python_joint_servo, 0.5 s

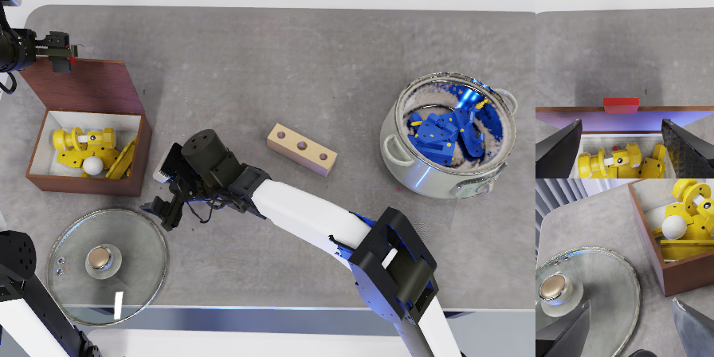R joints 53 126 96 -7 -27 -5, 309 212 124, 7 84 -54, 95 -23 -23, 61. L joints 12 111 126 -64 9 10, 492 371 293, 63 -3 -77, -4 -100 0, 61. Camera 2 1 882, 41 0 -91, 1 -100 1
right.servo_j([0.920, 2.194, 1.680, -0.115, -0.474, -0.082])
right.gripper.move(0.061)
left.servo_j([0.202, 1.944, 2.206, -1.124, 0.163, 0.174])
left.gripper.move(0.061)

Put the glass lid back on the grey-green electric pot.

right.servo_j([1.011, 2.229, 1.607, 0.002, -0.536, -0.293])
right.gripper.move(0.062)
left.gripper.move(0.062)
